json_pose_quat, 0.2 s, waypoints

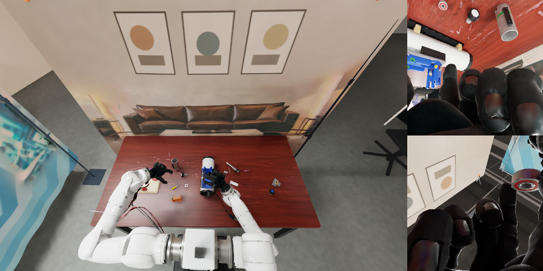R 390 5 298, 17 96 -24, -52 -12 -85, 22, tips -51 -137 167, -24 -165 159, -30 -151 102, -14 -149 95, -3 -130 70. L 411 250 247, -16 -41 -90, 94 -34 -1, 54, tips -44 123 204, -22 181 196, -1 133 118, 2 131 100, 14 126 83. Camera -71 -30 1282, 63 4 -77, 4 -100 -2
{"right": {"position": [0.390, 0.005, 0.298], "rotation": [0.610, -0.740, 0.264, 0.103], "gripper": 0.022, "thumb": [-0.051, -0.137, 0.167], "index": [-0.024, -0.165, 0.159], "middle": [-0.030, -0.151, 0.102], "ring": [-0.014, -0.149, 0.095], "little": [-0.003, -0.130, 0.070]}, "left": {"position": [0.411, 0.250, 0.247], "rotation": [0.127, 0.798, 0.558, -0.188], "gripper": 0.054, "thumb": [-0.044, 0.123, 0.204], "index": [-0.022, 0.181, 0.196], "middle": [-0.001, 0.133, 0.118], "ring": [0.002, 0.131, 0.100], "little": [0.014, 0.126, 0.083]}}

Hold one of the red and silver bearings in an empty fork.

{"right": {"gripper": 0.015, "index": [-0.024, -0.165, 0.160]}, "left": {"position": [0.413, 0.221, 0.260], "rotation": [0.130, 0.798, 0.546, -0.219], "gripper": 0.038, "thumb": [-0.032, 0.134, 0.202], "index": [-0.013, 0.168, 0.192]}}
